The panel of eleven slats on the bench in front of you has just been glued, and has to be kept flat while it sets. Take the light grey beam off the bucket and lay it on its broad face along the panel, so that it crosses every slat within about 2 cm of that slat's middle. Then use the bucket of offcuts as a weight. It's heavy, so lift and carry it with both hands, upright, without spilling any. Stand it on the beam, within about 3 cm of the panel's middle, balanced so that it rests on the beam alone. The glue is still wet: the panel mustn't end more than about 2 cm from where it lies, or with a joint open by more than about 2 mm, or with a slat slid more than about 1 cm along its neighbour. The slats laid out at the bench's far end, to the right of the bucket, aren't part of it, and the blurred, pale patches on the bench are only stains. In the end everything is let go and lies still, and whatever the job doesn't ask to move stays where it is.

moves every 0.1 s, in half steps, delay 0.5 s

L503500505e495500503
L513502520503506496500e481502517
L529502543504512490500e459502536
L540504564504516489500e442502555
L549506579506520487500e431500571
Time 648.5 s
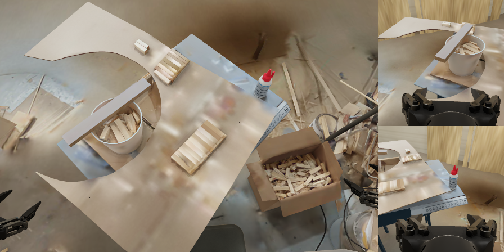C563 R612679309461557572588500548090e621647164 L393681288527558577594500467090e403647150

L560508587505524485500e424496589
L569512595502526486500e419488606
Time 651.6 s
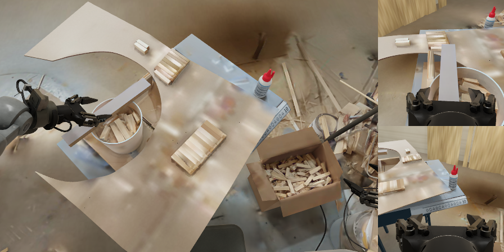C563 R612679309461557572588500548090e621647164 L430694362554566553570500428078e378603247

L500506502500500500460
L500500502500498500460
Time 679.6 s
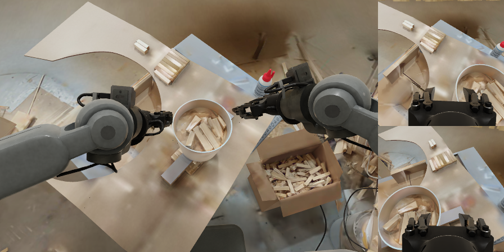C563 R536664350461580545586515549060e633588256 L479662340519579558598487486061e386592256

L505502495
L505502493
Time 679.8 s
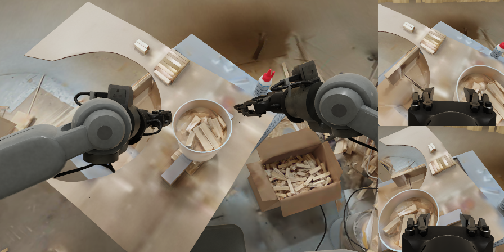C563 R537663351459579546586516549062e634588254 L479661340519579558598487485062e386592255

L505502493
L503502494
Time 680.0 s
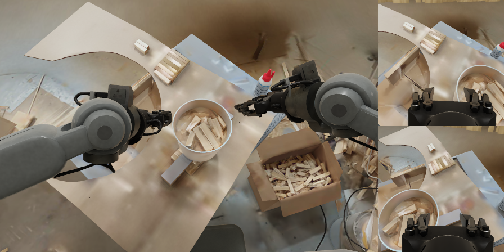C563 R537663351460579546586516549062e633588254 L479661340519579558598487485062e386592255

L503500494
L505500495
L505502495
L503502494
L503502494
L503500496
L503500496
L503500496
L503500496
L503500496
L503502496
L503502496
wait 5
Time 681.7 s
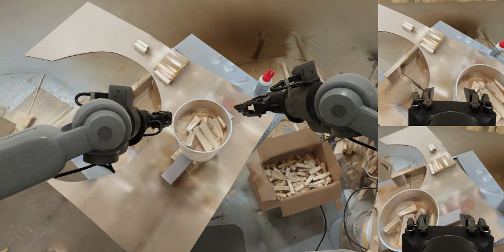C563 R537663350460579546586516549062e633587254 L479661340519579558598487485062e386592255

hold
hold
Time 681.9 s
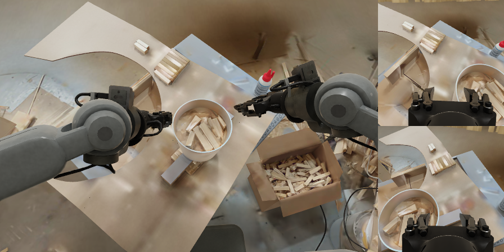C563 R537663350460579546586516549062e633587254 L479661340519579558598487484062e386592255

hold
hold
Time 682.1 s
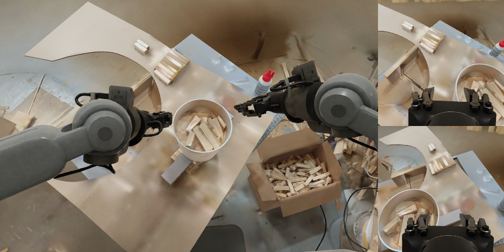C563 R537663350460579546586516549062e633587254 L479661340520579558598487484062e386592255

hold
hold
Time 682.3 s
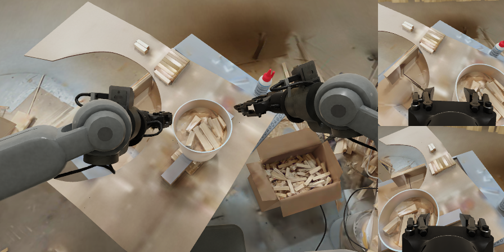C563 R537663350460579546586516549062e633587254 L479661340520579558598487484062e386592255

hold
hold
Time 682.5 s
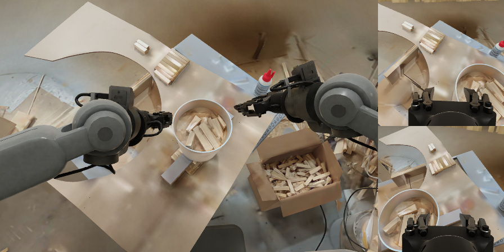C563 R537663350460579546586516549062e633587254 L479661340520579558598487484062e386592255

done
